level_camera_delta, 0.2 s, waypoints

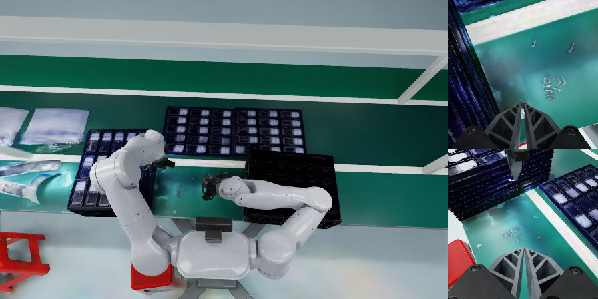R -81 1076 387, -57 72 40, 57 0 82, 0. L -288 1164 489, 0 100 -1, 95 -1 -31, 2. Camera 1338, 1 89 46, 100 -1 0

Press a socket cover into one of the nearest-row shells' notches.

R432506473500489501500 L471447472501487500498
